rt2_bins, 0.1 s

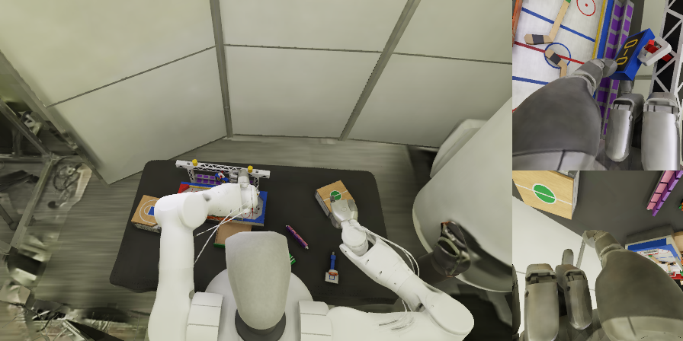R 466 -282 215, 50 -5 -87, -86 8 -50, 25, tips -49 -73 197, -45 -104 196, -28 -73 99, -8 -77 94, 10 -84 84. L 583 166 165, 37 79 -49, 91 -42 0, 12, tips -45 82 191, -45 102 189, -28 77 99, -7 79 94, 11 85 83. Camera -85 15 1320, 54 2 -84, 7 -100 2

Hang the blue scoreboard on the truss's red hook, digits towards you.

0 128 128 128 128 128 128 183 128 128 128 128 128 128 128 128 128 128 128 128 128 128 128 128 128 128 128 129 128 184 128 128 128 128 128 128 128 128 128 128 128 128 128 128 128
